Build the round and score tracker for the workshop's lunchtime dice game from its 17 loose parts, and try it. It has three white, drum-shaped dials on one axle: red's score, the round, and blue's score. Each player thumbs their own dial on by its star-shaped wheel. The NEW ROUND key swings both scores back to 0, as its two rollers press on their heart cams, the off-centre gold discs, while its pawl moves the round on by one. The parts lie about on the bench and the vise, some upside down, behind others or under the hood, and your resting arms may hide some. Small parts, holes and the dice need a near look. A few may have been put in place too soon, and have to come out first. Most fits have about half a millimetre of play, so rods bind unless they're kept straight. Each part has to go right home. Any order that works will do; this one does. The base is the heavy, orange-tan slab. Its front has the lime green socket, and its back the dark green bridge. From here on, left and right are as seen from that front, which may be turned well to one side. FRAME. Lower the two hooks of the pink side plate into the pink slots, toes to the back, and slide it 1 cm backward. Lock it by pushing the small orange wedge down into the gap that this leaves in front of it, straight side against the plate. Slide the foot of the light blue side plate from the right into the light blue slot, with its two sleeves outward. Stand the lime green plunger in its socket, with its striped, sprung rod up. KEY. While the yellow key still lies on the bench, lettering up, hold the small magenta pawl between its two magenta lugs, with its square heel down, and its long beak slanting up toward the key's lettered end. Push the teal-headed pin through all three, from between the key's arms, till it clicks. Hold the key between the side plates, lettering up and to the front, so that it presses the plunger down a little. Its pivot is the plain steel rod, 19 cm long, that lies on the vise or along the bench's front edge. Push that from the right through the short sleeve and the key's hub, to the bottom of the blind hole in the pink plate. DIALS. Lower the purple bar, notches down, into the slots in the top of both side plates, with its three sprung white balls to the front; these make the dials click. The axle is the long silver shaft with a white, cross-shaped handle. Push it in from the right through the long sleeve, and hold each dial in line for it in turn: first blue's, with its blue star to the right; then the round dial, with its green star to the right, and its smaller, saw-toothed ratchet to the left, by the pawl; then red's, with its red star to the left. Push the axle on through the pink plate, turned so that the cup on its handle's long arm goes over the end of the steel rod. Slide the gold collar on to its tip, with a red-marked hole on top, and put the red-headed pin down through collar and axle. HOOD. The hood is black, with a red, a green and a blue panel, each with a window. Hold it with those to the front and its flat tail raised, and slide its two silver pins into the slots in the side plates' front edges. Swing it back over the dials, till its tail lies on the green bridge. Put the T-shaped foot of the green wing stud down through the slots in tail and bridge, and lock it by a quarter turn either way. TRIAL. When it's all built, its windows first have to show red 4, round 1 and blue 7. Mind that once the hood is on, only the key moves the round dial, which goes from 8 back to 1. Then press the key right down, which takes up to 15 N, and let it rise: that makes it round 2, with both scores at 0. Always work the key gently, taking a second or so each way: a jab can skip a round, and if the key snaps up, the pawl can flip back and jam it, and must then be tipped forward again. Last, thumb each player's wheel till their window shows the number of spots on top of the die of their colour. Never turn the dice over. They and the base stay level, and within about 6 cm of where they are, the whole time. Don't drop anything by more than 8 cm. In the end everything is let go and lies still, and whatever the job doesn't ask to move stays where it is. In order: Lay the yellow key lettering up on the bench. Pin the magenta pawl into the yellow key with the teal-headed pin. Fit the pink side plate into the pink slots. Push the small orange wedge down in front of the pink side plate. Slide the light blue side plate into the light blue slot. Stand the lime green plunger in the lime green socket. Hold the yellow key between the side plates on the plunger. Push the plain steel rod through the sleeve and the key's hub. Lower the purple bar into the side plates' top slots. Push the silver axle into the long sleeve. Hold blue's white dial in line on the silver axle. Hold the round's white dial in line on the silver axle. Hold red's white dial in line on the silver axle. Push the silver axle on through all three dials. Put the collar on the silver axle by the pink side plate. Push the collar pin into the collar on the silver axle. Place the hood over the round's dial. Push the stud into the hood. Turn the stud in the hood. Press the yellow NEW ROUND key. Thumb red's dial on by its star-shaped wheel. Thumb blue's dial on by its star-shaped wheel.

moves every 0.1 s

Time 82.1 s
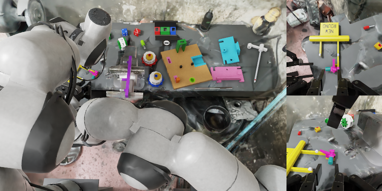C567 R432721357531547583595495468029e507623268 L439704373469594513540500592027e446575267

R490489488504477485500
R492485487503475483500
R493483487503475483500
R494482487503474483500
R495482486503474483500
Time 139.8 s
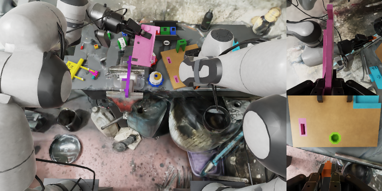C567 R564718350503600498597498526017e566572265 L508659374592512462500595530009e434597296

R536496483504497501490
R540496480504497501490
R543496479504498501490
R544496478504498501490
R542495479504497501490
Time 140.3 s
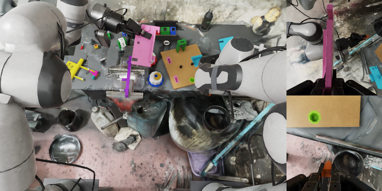C567 R579718341503600498597497526017e571569260 L508659374592512462500595530009e434597296

R532495485504497501490
R527495488504497501490
R523495491504497501490
R522496493504497501490
R521496495504497501490
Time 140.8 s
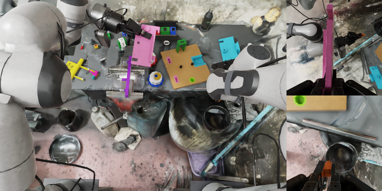C567 R588718334502600499597498526017e575567256 L508659374592512462500595530009e434597296

R519496497504497500490
R516496499504497500490
R513496500504498500490
R512496501504498500490
R513496501504498500490
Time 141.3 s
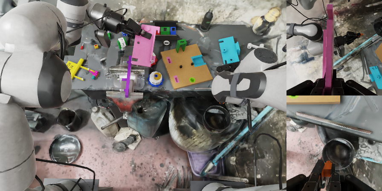C567 R592718331502600499597498526017e576567255 L508659374592512462500595530009e434597296

R514496501504497500490
R512496503504497500490
R509496504504497500490
R507496506504498500490
R506497506503498500490
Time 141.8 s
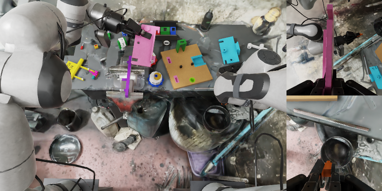C567 R594718330502600499597499526017e577566254 L508659374592512462500595530009e434597296

R506497506503498500490
R506497506503498500490
R505497506503498500490
R503498504
R500499502
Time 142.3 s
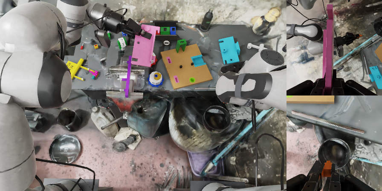C567 R596717332502600501596497528017e578566254 L508659374592512462500595530009e434597296

R498500501
R497500500
R497500500
hold
hold
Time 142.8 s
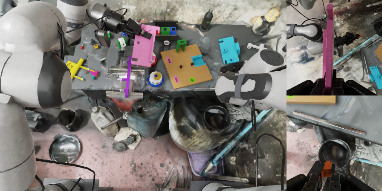C567 R596717332502600502596497529017e578566253 L508659374592512462500595530009e434597296

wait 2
L504500499505504506491
L507501499509507511491
L510501499513511515491
L512501500515512517491
L512503500515514518491
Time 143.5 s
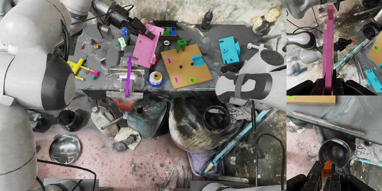C567 R596717332502600502596498528017e578566253 L511659373585529455492590543009e437596295

L511505501515514517491
L510507502515515517491
L510509503516515516491
L510513504516516515491
L510516505516517514491
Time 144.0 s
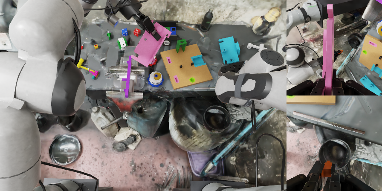C567 R596717332502600502596498528017e578566253 L516659371567554450486576563009e443597294

L510519505516518513491
L510520506516518512491
L510521505516519512491
L509520505516519511491
L508520505515519510491
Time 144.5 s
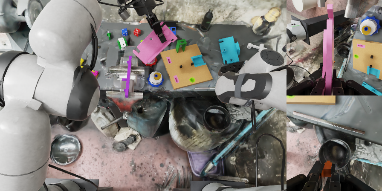C567 R596717332502600502596498528017e578566253 L520662371548573451492559580009e450601294

L507520505513518509491
L506520505512517509491
L505521504511517508491
L504521503511517508491
L504521502511517507491
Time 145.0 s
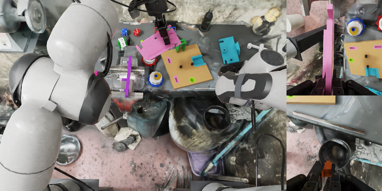C567 R596717332502600502596498528017e578566253 L524666372532584456505544589009e456605294

L504521502511517507491
L504521503511516507491
L505523504511517507491
L505524504511517507491
L506526504512518506491
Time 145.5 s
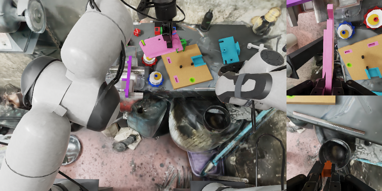C567 R596717332502600502596498528017e578566253 L527671372518592464521532592009e461606292

L506527504512519506491
L506529502512520506491
L505531501512521507491
L504533500512522507491
L503534498512522506491
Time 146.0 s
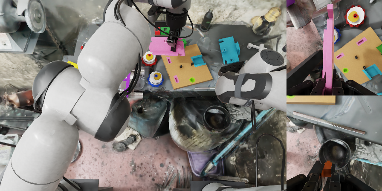C567 R596717332502600502596498528017e578566253 L532679374505598479543517589009e468606287

L502535497511523506491
L500534495511523506491
L499534494511523506491
L498535493511523506491
L497536492510524505491
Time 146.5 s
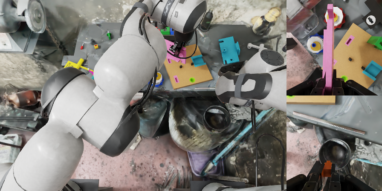C567 R596717332502600502596498528017e578566253 L538691376496600496567506574009e473604281

L496538491509524505491
L496540491509524505491
L495541492509524505491
L495541492509523505491
L495539491508521505491
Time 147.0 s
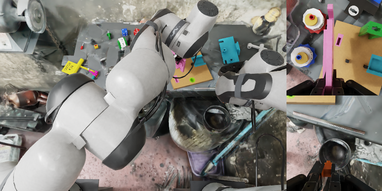C567 R596717332502600502596498528017e578566253 L541705376493599513586500551009e477603276

L493530491505516504491
L492525492504513503491
L491521495503511503491
L491519496503510502491
L491516495502507502491
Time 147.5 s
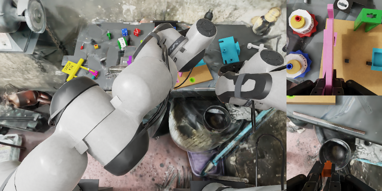C567 R596717332502600502596498528017e578566253 L542713375493597521593498537009e478603274

L492515494501506502491
L493514494500505502491
L493514495501505502491
L494515496501505502491
L494516496501505502491
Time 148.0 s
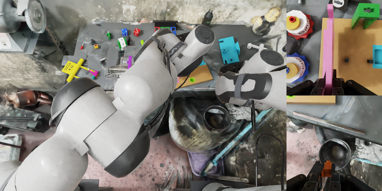C567 R596717332502600502596498528017e578566253 L542716375494597525595498530009e479603273

L494515496500504502491
L493513496500503502491
L493511497
L493509497
L493509497
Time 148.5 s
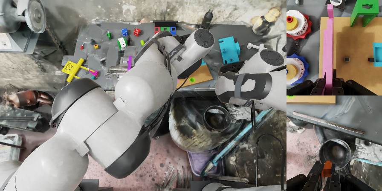C567 R596717332502600502596498528017e578566253 L542718375494596526596499527009e479603273

L493508497
L495507498
L497505499
L499503500
hold
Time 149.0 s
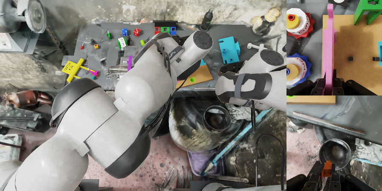C567 R596717332502600502596498528017e578566253 L541720374493597525596500527009e479603273

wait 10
L501501500
L501503500
L501503500
L501502501
hold
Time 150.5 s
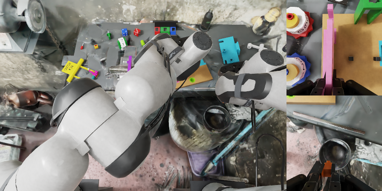C567 R596717332502600502596498528017e578566253 L541721374493597525596500527009e479603273

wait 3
L500501500
L500503500
L500504500
L500505500
L500505500
L500505500
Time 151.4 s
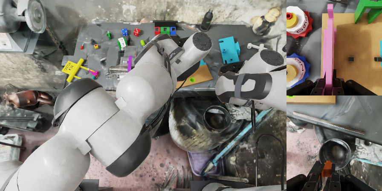C567 R596717332502600502596498528017e578566253 L541722374493597525596500527009e480604273

L501505500
L501506500
L500507500
L500509500
L500511500
L500512500
L500510500
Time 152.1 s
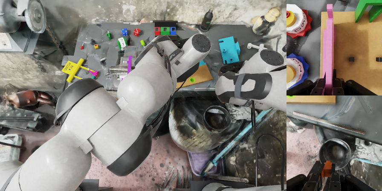C567 R596717332502600502596498528017e578566253 L541724374493597525596500526009e480605274

L500506500
L500503499
L501503499
L501503499
L501503499
L501503499
L501503499
L501503499
L501502499
L500502501
L499502502
L499502504
L498502506
L498501508
L498501509
L497501510
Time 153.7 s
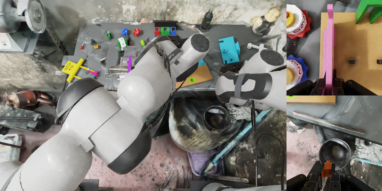C567 R596717332502600502596498528017e578566253 L540725375493596525596499527009e480606275

L497501509
L497500509
L498500508
L498500507
L498500507
L498500507
L498500507
L498500507
L498500507
L498500507
L498500507
L499500504
L500500500500500500491
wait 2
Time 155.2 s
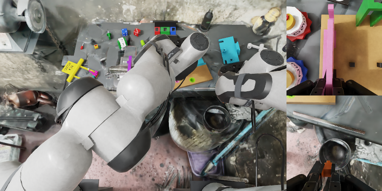C567 R596717332502600502596498528017e578566253 L540725376494597525596499528009e480607275

L500500500500500500515
L500500500500500500515
L500500500500500500515
L500498501500500500506
L501496501
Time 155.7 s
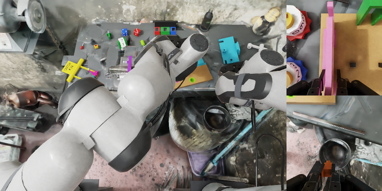C567 R596717332502600502596498528017e578566253 L540726376493596525596499528024e480607276

L500494500
L500495500
L498497499
L497497499
L497498498
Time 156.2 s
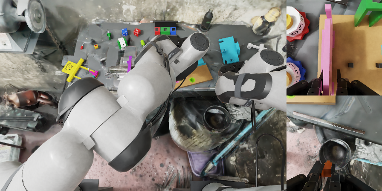C567 R596717332502600502596498528017e578566253 L541725377494596526596499528024e480607275

L497498498
L498496497
L498494496
L500476491
L501458486
L500443482
L498435479
L495451481
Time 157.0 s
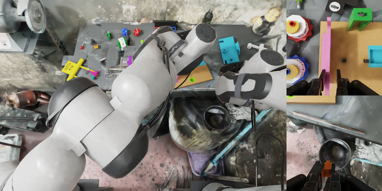C567 R596717332502600502596498528017e578566253 L543710375495596526596497528024e478601272

L493471485
L491489489
L490501492500501503500
L490504493500501504500
L492502495500501503500
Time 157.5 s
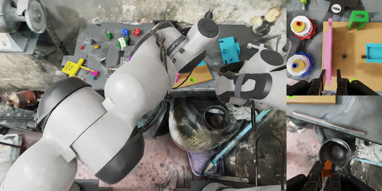C567 R596717332502600502596498528017e578566253 L543706373495597525596498528024e476596270

L494499496
L496497498
L497496499
L499497499
hold
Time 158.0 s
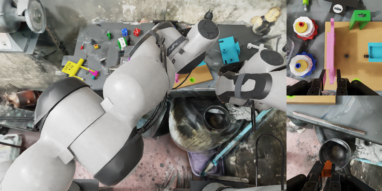C567 R596717332502600502596498528017e578566253 L541705372494597525596499527024e476595269

hold
hold
hold
hold
hold
L495485505500501499517
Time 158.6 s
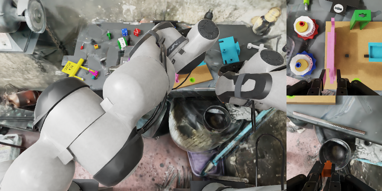C567 R596717332502600502596498528017e578566253 L541705372494597525596499528026e475595269

L491470508500501498517
L479464514499503498514
L469464518497505499505
L462470520496507499500
L458480520496508500500
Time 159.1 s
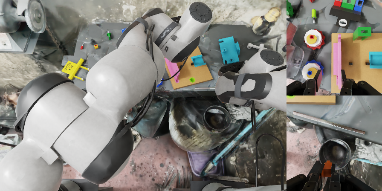C567 R596717332502600502596498528017e578566253 L532694379495597525597499526041e470590270

L458487518496508500500
L460492515495509499500
L474496508496508499500
L474497507495508498500
L472498507495508498500
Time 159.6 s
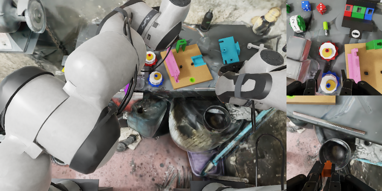C567 R596717332502600502596498528017e578566253 L517691386493597523598502519041e464587272

L467497510495509498500
L475498507495507497500
L473498507495508497500
L472499506495508497500
L467500508495509497500
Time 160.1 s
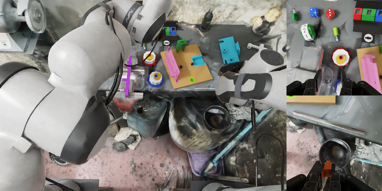C567 R596717332502600502596498528017e578566253 L503690391493598521599505512041e459586275

L476500505495507497500
L474501505495508496500
L472502505495509496500
L467503506495509496500
L475502504496507496500
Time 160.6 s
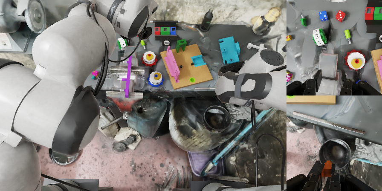C567 R596717332502600502596498528017e578566253 L489691395493598517600507504041e454585277

L474502503496508496500
L473503503496509496500
L468504503496510496500
L476503503497507496500
L473504503497507496500
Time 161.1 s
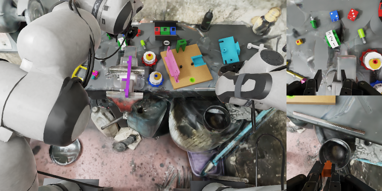C567 R596717332502600502596498528017e578566253 L475693397492599514600508497041e449584279

L472505502497508495500
L467507503496510495500
L476505502497508495500
L474506502498508495500
L473507501498509495500
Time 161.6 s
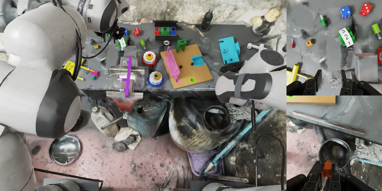C567 R596717332502600502596498528017e578566253 L461695398493599511599508488041e444584281

L468508501498510495500
L476506502499508495500
L474508502499508495500
L473509502499508494500
L468512502499509494500
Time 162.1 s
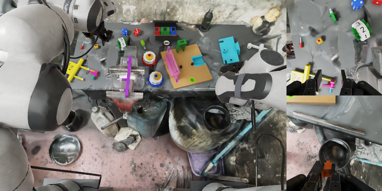C567 R596717332502600502596498528017e578566253 L447699397494600507598508480041e440584283

L476509503500507494500
L475512502500508495500
L474514502500509495500
L470518501500509494500
L478515504501507494500
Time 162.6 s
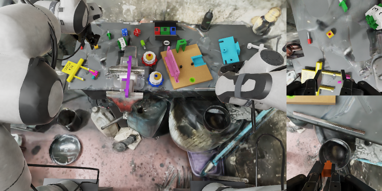C567 R596717332502600502596498528017e578566253 L434703395495600503596506472041e435584284

L477520503501507494500
L476524503501508495500
L475528502500508495500
L480525504501506495500
L486526505501505495500
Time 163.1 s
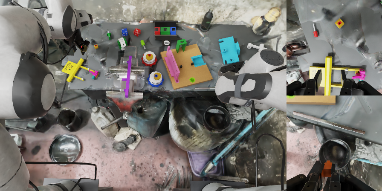C567 R596717332502600502596498528017e578566253 L423709391497600500594503465041e431585286

L493525506502504495500
L497525507502504495500
L498523507502503495500
L498521508502503496500
L498518509502503496500
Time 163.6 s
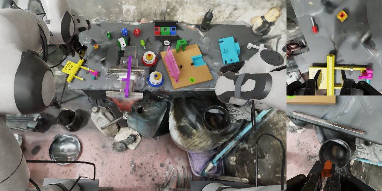C567 R596717332502600502596498528017e578566253 L420716390498600498593501462041e430587288

L499516509502502496500
L499515509503502496500
L499515510503502495500
L499515510503502495500
L500512510503502496500
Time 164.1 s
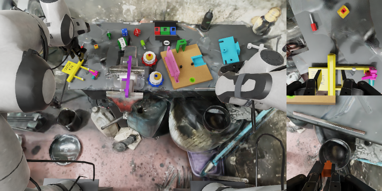C567 R596717332502600502596498528017e578566253 L418719389498600497592501461041e429588290

L501510511503501496500
L503507511503501496500
L503506511503501496500
L503506511503501496500
L503506511503501496500
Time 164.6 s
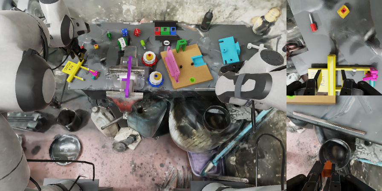C567 R596717332502600502596498528017e578566253 L419720389499600498592500461041e429589290

L501506510503501497500
L500505508
L500503506
L501501504
L501499503
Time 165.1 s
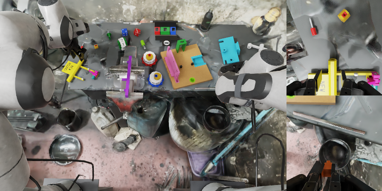C567 R596717332502600502596498528017e578566253 L419722391502600500592499460041e428590291

L501499501
hold
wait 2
R487501507
R474501515
R463502521
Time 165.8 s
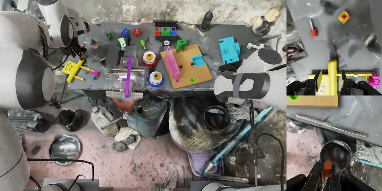C567 R593716334502600502596497529017e577566254 L419721392502600500592499460041e428590291

R456504524
R454506525
R456507525
R456508525
R456508526500502500490
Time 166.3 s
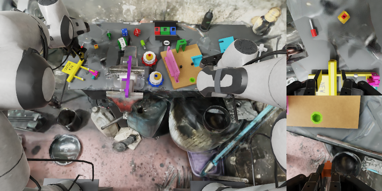C567 R577716343503600503595497530017e572568258 L419722392502600500592499460041e428590291

R462508522
R461508522
R460508522
R468507518
R468508518
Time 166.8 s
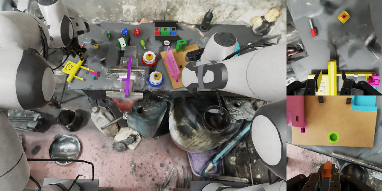C567 R564717350504600503595496531017e567571263 L419722392502600500592499460041e428590291

R468508517
R467508518
R465508518
R473508513
R475508512
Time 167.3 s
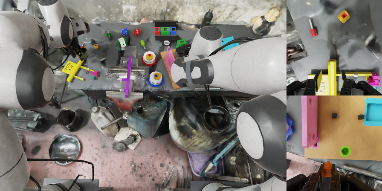C567 R554717356504600504595495530017e563573267 L419722392502600500592499460041e428590291

R478508510
R480507509
R481507508
R482507507
R483507505
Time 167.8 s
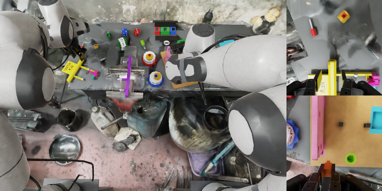C567 R549718360504600504595495530017e561575269 L419722392502600500592499460041e428590291

R485507504
R486506503
R485506503
R485506504
R486506503
